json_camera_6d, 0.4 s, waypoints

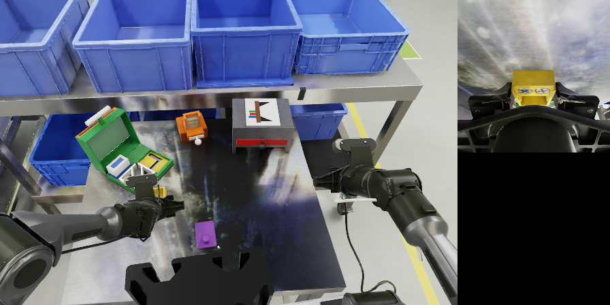R 259 59 715, -4 1 100, -100 4 -4, 27. L -198 144 822, -9 5 99, -99 11 -9, 56. Camera 739, 0 -66 -76
{"right": {"position": [0.259, 0.059, 0.715], "rotation": [0.040, 0.999, -0.011, -0.998, 0.039, -0.041], "gripper": 0.027}, "left": {"position": [-0.198, 0.144, 0.822], "rotation": [0.116, 0.992, -0.041, -0.990, 0.111, -0.092], "gripper": 0.056}}

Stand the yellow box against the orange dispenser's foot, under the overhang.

{"right": {"position": [0.260, 0.059, 0.715], "rotation": [0.042, 0.999, -0.011, -0.998, 0.041, -0.040], "gripper": 0.026}, "left": {"position": [-0.186, 0.115, 0.793], "rotation": [0.116, 0.993, -0.032, -0.990, 0.113, -0.084], "gripper": 0.016}}
